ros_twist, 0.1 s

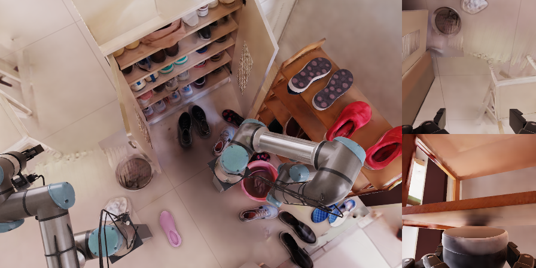R -296 -787 633, -33 -89 -31, 94 -35 0, 80. L 379 356 986, 47 -1 -88, 2 100 0, 87. Camera -148 -45 1979, 25 -16 -95, -53 -85 0

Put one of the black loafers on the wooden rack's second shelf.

right_twist: {linear: {x: 0.000, y: 0.000, z: 0.000}, angular: {x: 0.00, y: 0.00, z: 0.00}}
right_gripper: {position: 0.041}
left_twist: {linear: {x: 0.000, y: 0.000, z: 0.000}, angular: {x: 0.00, y: 0.00, z: 0.00}}
left_gripper: {position: 0.087}
